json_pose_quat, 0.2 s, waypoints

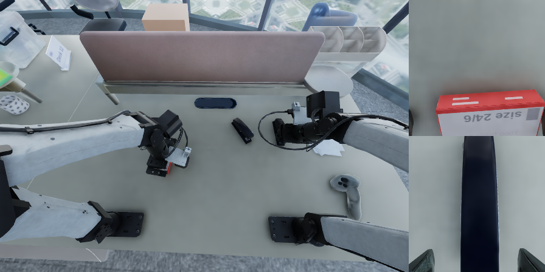R 318 -315 59, 37 -1 -93, -1 -100 1, 63. L 215 161 18, -6 2 -100, -99 15 6, 98. Camera 61 -2 554, 45 2 -89, 3 -100 -1
{"right": {"position": [0.318, -0.315, 0.059], "rotation": [0.004, 0.982, -0.004, 0.187], "gripper": 0.063}, "left": {"position": [0.215, 0.161, 0.018], "rotation": [0.016, 0.652, -0.757, -0.029], "gripper": 0.098}}

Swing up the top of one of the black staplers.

{"right": {"position": [0.316, -0.316, 0.047], "rotation": [0.004, 0.985, -0.004, 0.174], "gripper": 0.064}, "left": {"position": [0.215, 0.162, 0.018], "rotation": [0.018, 0.660, -0.750, -0.029]}}
